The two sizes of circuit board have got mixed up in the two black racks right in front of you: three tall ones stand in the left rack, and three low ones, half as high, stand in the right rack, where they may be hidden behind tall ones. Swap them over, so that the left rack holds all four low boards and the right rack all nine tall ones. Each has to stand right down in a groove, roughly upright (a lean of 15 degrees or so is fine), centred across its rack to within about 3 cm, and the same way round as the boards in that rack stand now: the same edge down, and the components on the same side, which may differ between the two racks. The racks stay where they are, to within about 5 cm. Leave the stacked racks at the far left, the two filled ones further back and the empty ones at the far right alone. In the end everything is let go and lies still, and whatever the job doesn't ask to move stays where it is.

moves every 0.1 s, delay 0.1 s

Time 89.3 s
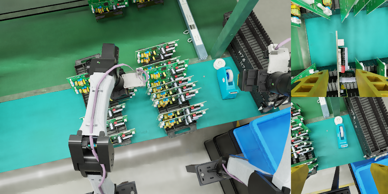C572 R594662319500588547600500501094 L486707325523597507520502402039

L494488499503499501500
L494488498
L494488496
L495490496
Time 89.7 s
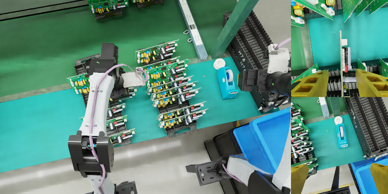C572 R594662319500588547600500501094 L485707326523597509520504402039

L496493496
L498499496
L499502497
L500502498
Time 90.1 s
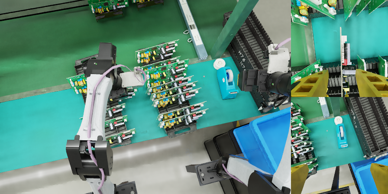C572 R594662319500588547600500501094 L484704326522597511521506402039

L500502499
hold
hold
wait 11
L498502501500500499486
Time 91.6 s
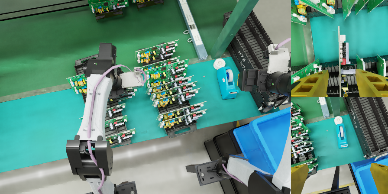C572 R594662319500588547600500501094 L484704325522597510521506402039

L497503502500501499486
L496504502501501498481
L496505502501501497488
L498505502501501497493
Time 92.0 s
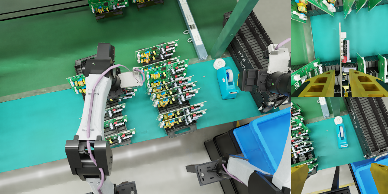C572 R594662319500588547600500501094 L483704325522597510521506402018

L501503502501501497500
L504501503501502497500
L505501502501501497500
L505501502501501497500
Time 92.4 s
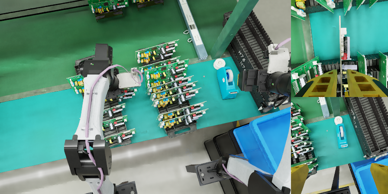C572 R594662319500588547600500501094 L481705325522597510521505402014

L505501502501501497500
L504501501
L503501501
L502501500
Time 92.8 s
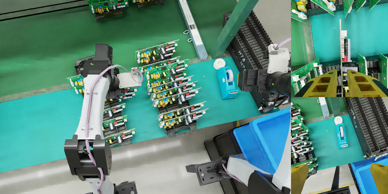C572 R594662319500588547600500501094 L482705325524597511520506402014

hold
hold
hold
hold
